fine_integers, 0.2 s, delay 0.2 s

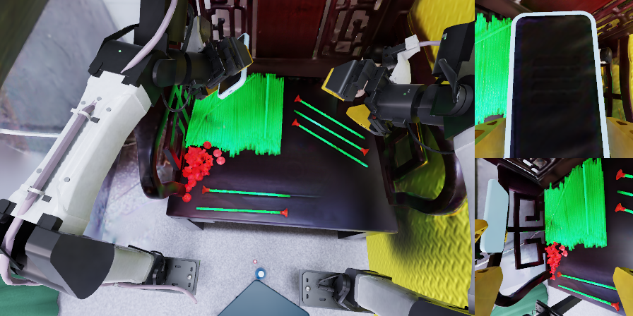R 347 -151 291, 46 63 -63, -6 -68 -73, 94. L 408 66 276, 51 -56 -66, 12 -71 69, 76. Camera 49 5 711, 36 7 -93, 9 -100 -4
34730,-15121,29087,-22820,3149,-5270,9367,40832,6599,27632,23253,3943,5806,7589

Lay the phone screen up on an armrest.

32990,-18843,27540,-27484,1345,-6836,9372,44692,13265,29341,27155,1470,8131,3499
